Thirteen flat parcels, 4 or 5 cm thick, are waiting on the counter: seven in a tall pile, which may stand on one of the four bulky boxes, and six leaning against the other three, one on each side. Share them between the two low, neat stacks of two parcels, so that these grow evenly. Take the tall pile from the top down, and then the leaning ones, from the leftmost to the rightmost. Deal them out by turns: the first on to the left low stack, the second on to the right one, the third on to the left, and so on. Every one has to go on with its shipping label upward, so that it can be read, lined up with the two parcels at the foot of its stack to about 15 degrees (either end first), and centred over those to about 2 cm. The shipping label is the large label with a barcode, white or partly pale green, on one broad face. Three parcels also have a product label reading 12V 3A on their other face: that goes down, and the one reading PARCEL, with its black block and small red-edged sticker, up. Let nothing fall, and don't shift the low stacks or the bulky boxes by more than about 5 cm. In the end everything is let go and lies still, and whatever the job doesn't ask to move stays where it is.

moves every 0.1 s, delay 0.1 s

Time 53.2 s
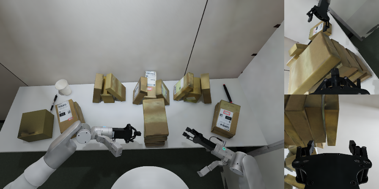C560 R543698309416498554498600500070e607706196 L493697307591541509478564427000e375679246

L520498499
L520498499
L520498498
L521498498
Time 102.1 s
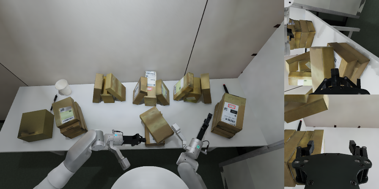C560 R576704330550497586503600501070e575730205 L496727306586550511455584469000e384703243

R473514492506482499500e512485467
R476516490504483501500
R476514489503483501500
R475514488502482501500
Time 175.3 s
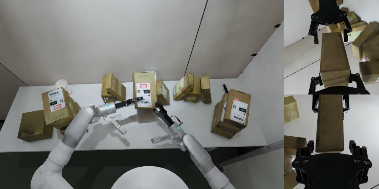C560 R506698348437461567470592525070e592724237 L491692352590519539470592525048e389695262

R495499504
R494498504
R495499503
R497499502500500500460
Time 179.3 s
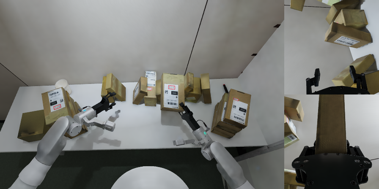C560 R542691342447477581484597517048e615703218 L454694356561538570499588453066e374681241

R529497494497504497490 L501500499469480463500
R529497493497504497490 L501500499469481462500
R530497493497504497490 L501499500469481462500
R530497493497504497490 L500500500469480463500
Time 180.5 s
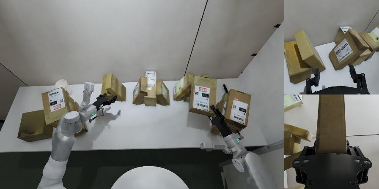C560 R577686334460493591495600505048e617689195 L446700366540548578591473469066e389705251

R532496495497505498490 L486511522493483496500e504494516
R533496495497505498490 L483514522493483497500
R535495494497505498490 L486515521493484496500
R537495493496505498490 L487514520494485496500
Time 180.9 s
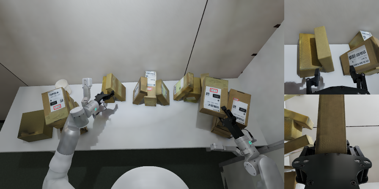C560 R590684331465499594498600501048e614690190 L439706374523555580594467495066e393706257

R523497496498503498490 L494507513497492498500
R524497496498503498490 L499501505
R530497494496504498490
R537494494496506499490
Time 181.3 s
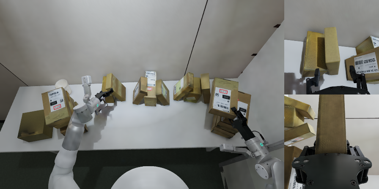C560 R601682329470504595501600496048e613690188 L438708377519556580594465503066e397707260

R524496495498504499490 Le495495500
R520497496498503499490 Le495495500
R519499497498502499490
R520497497498502499490
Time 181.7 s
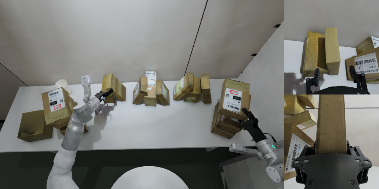C560 R610681327474507596501600493048e612690186 L438708377519557580594465503066e396706260

R515499497
R512498498499502499490
R509499499
R508499499499502500490
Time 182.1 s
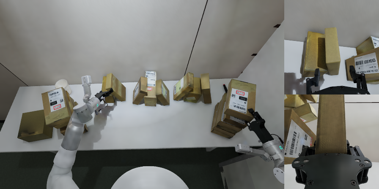C560 R615680326476509597502600491048e612690186 L438707378519556580594465503066e396706260

R509500499
R509500499
R509500499499501499490
R505499499
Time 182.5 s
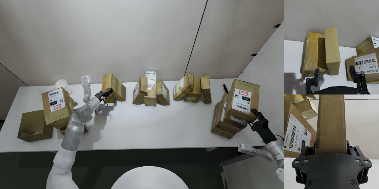C560 R618680325478510597502599490048e612690186 L438708377519556580594465503066e396706260

hold
hold
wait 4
R502510502 L502507510
R504520503 L504514520
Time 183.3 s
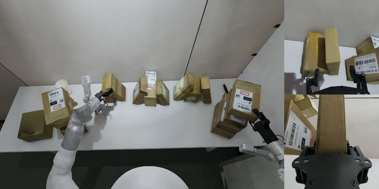C560 R619680325478510597503599490048e612690186 L438708379519556581594465503066e397706261

R503523502 L506518524
R501518501 L506517524
R501513500 L505513519
R501509500 L504509513
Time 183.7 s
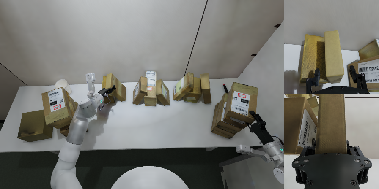C560 R620688326478511597503599489048e612690186 L440715388519557580594465503066e400706265

R501503500495500500514 L502504506500500500460
R500499501491500498512 L501502502500500500460
R500497501486500496523 L501500501500500500460
R499498500483500495514 L501500500500500500463
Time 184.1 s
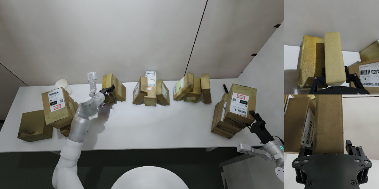C560 R620689326478523595504597477062e614688187 L440716390519556580594465503038e401706267

R501499493488500496509 L501500500500500500463
R502501485494500498500 L500500500500500500463
R504503478 L502495500
R505502476 L504490500
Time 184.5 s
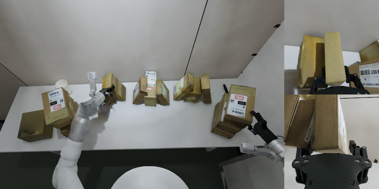C560 R620688321479535591508594466070e614685186 L440716390518557580594465503038e402706268

R506493476502500501500 L507479500
R506484477505500501500 L510468501
R497489485507504507500 L507464497504501501490
R486497492507508514500 L502466490507502502490
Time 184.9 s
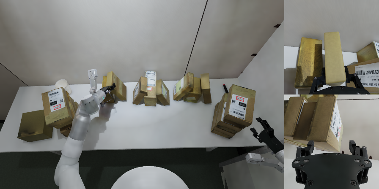C560 R621683313479528594503596472070e608689180 L443708389518557580594466503038e402705269

R477502499504507518500 L497470486507502503490
R475502503503506519500 L496473485507501503490
R473502508502505519500 L496473485507501503490
R471503511501504519500 L496473484507501504490
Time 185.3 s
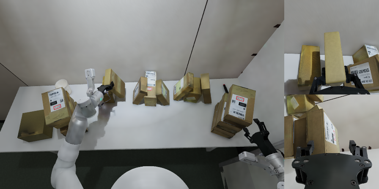C560 R612683314483517597475594479070e602695177 L442697383518550585595470497038e399704266

R469502515500502519500 L494472483508502505490
R468502517498501519500 L494471482508502505490
R467502519497500519500 L490471480508502506490
R467501520496499518500 L490471479509503507490e478488481
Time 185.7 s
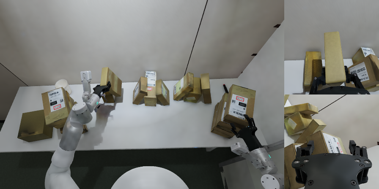C560 R600683321482513598448583480070e603697180 L440686376517542589597477492038e393702261

R478502513497499511500 L492481487506501505490e484490487
R478501513497499510500 L490483486505501505490
R474503518495499515500 L488478481507502506490
R477501514496498511500 L489481485506501505490
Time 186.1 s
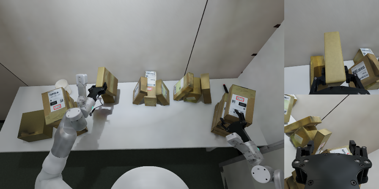C560 R591684328479514597433570475070e608699187 L436678370517535592598486487038e386698254

R477502514496498510500 L487485485505502506490
R473503518494499514500 L483483481507503507490
R476502514495498511500 L483485484506501506490
R476502513495498510500 L483490484505502506490
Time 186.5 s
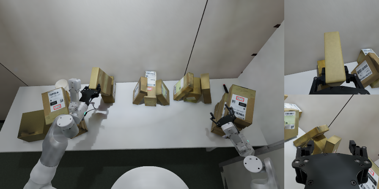C560 R582684334475516595423556470070e613699197 L430672364517529594599495484038e379693244

R473504517493499513500 L479489481506503508490
R476503514494498510500 L479491484505501507490
R476503514494498509500 L480496484504502506490
R472505517492499512500 L476496481505503507490
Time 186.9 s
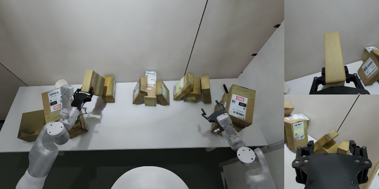C560 R572685340470520593415540465070e616699207 L423669357519523595598505479038e375688232

R475503514494499510500 L477497484504501506490
R477503512494499508500 L489501492504504521490
R475505513493499509500e503499529 L498499497507508539490
R472504513493499509500e499503533 L502499499508510546490
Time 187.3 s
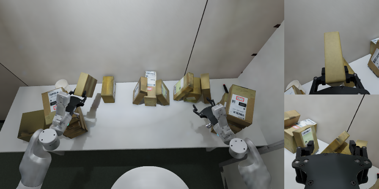C560 R562687346466524591411522461070e617700219 L417668353518521596589539475038e374686224

R472505513492499509500 L502501499508510546490
R470504513492499510500 L502501499508510546490
R471504513492500509500 L502501499508510546490
R470504512491500508500 L502500499508510546490
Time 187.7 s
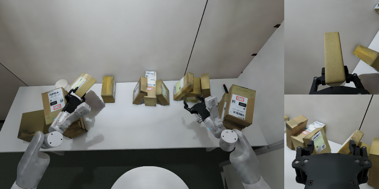C560 R552690351463530588409505459070e613705232 L417668353518521596539588474038e371678221

R470504512492500508500 L502500499507510545490
R467504512491501508500 L489498491506507527490
R465507512489502508500e474509537 L476497484505504510490
R469503510492501507500e485499529 L472496485505501503490
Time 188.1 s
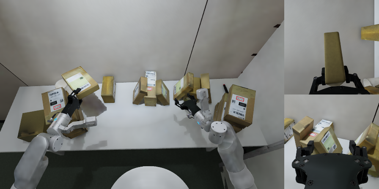C560 R539692356461538584408488462070e602712246 L414668350521520596496598481038e373680216

R472505511492501505500 L473496485505502502490
R467508512490502505500 L471496482504503502490
R468506510491502505500 L471497484504501502490
R468506510491502504500e485491527 L472496484504502501490
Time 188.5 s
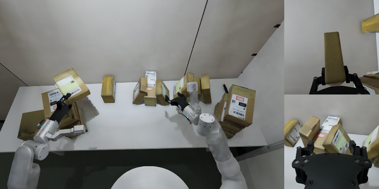C560 R528695360461545580408477468070e593713259 L404668343524515596491599486038e377691208

R467508511490504504500e487485529 L471497482503504500490
R472507510492504502500 L471497484503503500490
R469508509491503502500 L471498484502504499490
R467509512489505501500 L470498482501506498490
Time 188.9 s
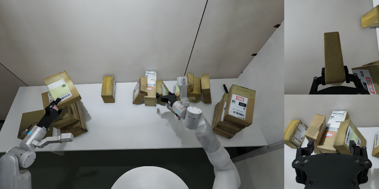C560 R517698365463554576408468478070e585709269 L395668337532512594490599490038e380695204

R469506510491504501500e480483526 L471498484501504498490
R470506510491504501500e484478524 L473500485500505498490
R476508512491505499500 L475502486499507497490
R473506509492504499500 L474501488499505497490
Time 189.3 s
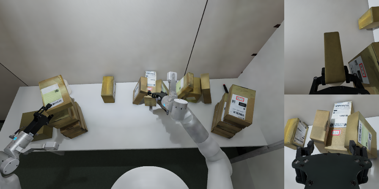C560 R507701369467563571407465489070e577705277 L385669331540512591492599490038e381695203

R483504505495502500500 L484499493500503499490
R486503504496502500500e499480512 L491498497
R488504506495503499500e502476514 L496498498500501500490
R490502507496502497500 L497498498
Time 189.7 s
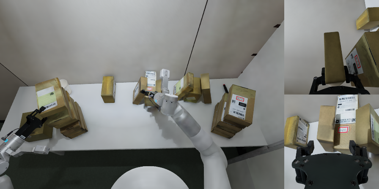C560 R500703372471569566407464497070e571698283 L379670328544512589493599489038e380694204

R490503505497502499500 L497497498500501499490
R491503503498502500500e500484508 L498497498
R493503503498501499500e504480508 L497497499
R496501504498501498500 L498497499
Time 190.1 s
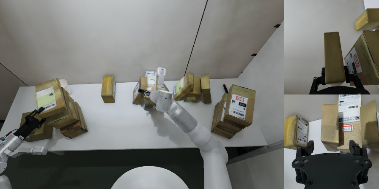C560 R496704373473572563407464501070e569692287 L379670328545513588494599489038e379693204

R494502503498501499500 L498497499501501500490
R493502502498501499500e499484506 L498497499
R496502501e503485505 L499497499
R501499503 L500497500
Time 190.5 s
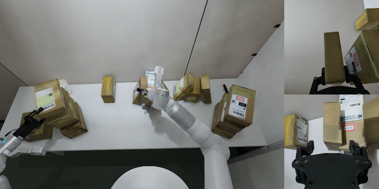C560 R494704374474574562407465503070e569688289 L378670328545512588494599489038e379693204

L500497500
L500497500
L500498500
hold
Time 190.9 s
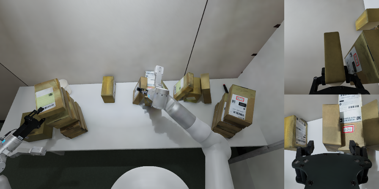C560 R494704374474574562406465503070e569686289 L378670328546512588494599489038e379693204

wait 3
R496509507 L499509500
R493518515 L499519499500499500490
R493524517 L499523500
R493525517e493493503 L502518500
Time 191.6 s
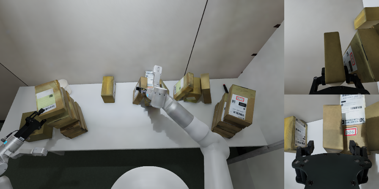C560 R492710379474574562406465503070e567686290 L377675327544512589494599489038e381695203

R494520513e496491503 L502512500
R498512511 L501509500
R499506505500500500460 L501503501496500502514
R500503501500500500460 L501500501492500504512
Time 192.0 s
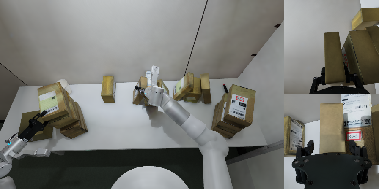C560 R490716383474574562406465503060e565684291 L377678327545513588494599488039e381694203

R500501500500500500460 L502500499486500507522
R500501500500500500460 L503500498483500508514
R501501500500500500460e504492502 L502501492487500507508
R501501500500500500460e505491502 L500503485491500505500
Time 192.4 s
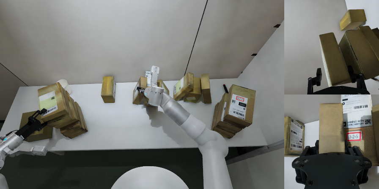C560 R490716383474574562407464503043e565684291 L378677326542534584484594470060e378688203

R499496500 L498504479495500503500
R496490500 L497502475
R493479500 L494494475502500499500
R490469501 L491485478505499497500
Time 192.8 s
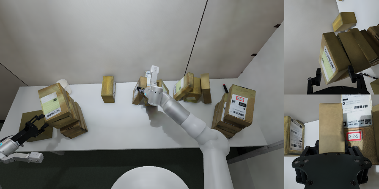C560 R489713383475575561406466503043e566681291 L377676317542537583483593468060e379688200

R497465494502497502490 L493491488503499498500e503494488
R506466485504494504490 L496500496e500489490
R514467483505493505490e537493495 L499506499
R508478487503495503490e526492496 L499504499
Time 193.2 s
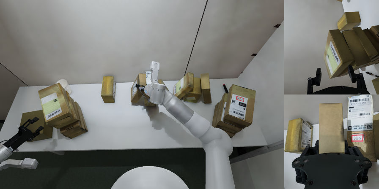C560 R490701378467571562408461495043e571678291 L375673314542533584485594471060e380687196

R510478486504495503490 L499503500
R513476481504494504490 L499504500
R519473481504494505490 L500503500
R511481486503495504490 L500503500e499493496
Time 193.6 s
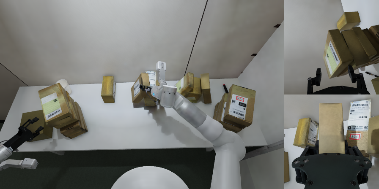C560 R496691372459566563410458486043e582678288 L375673314542533584484594471060e380687196

R513482486503495504490 L500502500e499492496
R518481481504494504490
R524477480505495505490
R515485485503496504490
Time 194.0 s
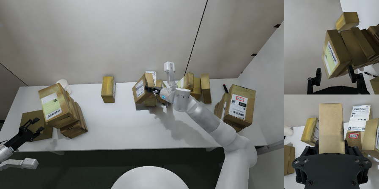C560 R503684365451560564414455477043e593679282 L375674314542534584485594470060e380685195

R516487486504496504490e520507485
R521485482505495505490e524509479
R527482481505495505490
R518488486503497503490
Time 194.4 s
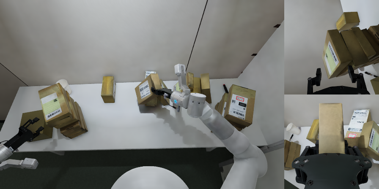C560 R510679360445554564417453469043e601681275 L375674314542534584485594470060e380685195

R518489487504497503490
R523488483506496504490
R531487483507497504490
R520492487504497503490e517504476
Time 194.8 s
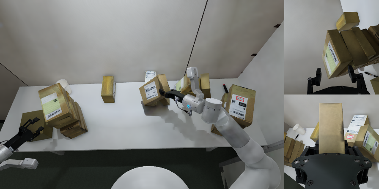C560 R521673353440545566421453460043e612682264 L375674314542534584485594470060e380685195

R520493488504498503490e515503475
R525491486506497504490
R532490485508498503490
R522494489505498502490
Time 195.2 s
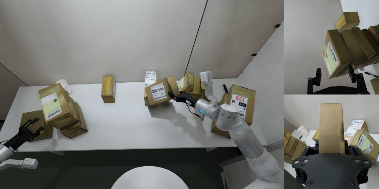C560 R532670349436537567424455453043e619681251 L375674314542534584485594470060e380685195

R522495490505499502490
R527493488508499502490
R534493487510499501490
R522496490506499501490
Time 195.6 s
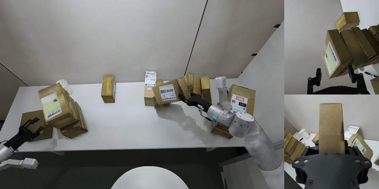C560 R543667344434528570426460446043e625673235 L375674314542534584485594470060e380685195

R523498492506501500490 Le499495498
R528495490509500500490 Le499495498
R536497490510501498490
R526501493506501498490
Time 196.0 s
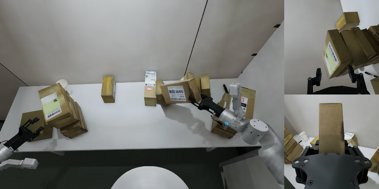C560 R552665341434521573425467442043e628659221 L375674314542534584485594470060e380684194

R512502497513498488490
R502499499522494479490
R500497499524493476490
R500498499524493475490
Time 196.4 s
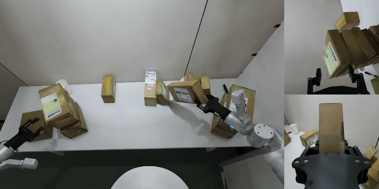C560 R557666340436519574426508434043e626649216 L375674314542534584485594470060e380684194

R499497499524493475490
R499496498524493475490e498492499
R514495495519497485490e494479488
R529496492513501494490
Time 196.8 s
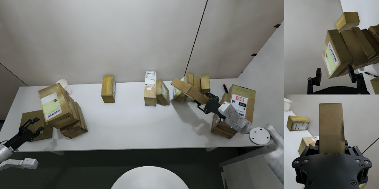C560 R558665339436517575442553438043e625646214 L375674314542534584485594470060e380684194

R532499494509503497490
R532497494510504496490
R535496493512504494490
R528496495509504496490e497501486
